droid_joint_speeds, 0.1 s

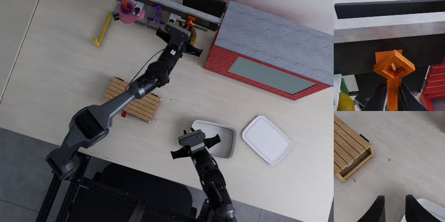R joints 40 70 -41 0 22 0, 255 -86 198, 54 45 -71, 64 -77 0, 20. L joints -31 127 -108 63 23 -70, 584 40 238, 92 -13 -38, -14 -99 -1, 11. Camera 180 -35 1232, 12 4 -99, 34 -94 0

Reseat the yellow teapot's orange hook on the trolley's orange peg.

[0.00, 0.00, 0.00, 0.00, 0.00, 0.00, 0.80, 0.00, 0.01, -0.01, 0.00, 0.00, 0.00, 1.00]
